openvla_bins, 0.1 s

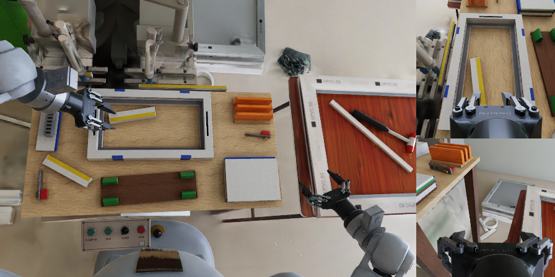R 325 115 979, -38 -57 73, 92 -31 24, 102. L -246 -48 820, 39 22 89, 8 96 -27, 41. Camera 1068, 16 -27 -95

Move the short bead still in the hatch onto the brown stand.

128 128 128 128 128 128 255 133 125 130 128 125 125 106
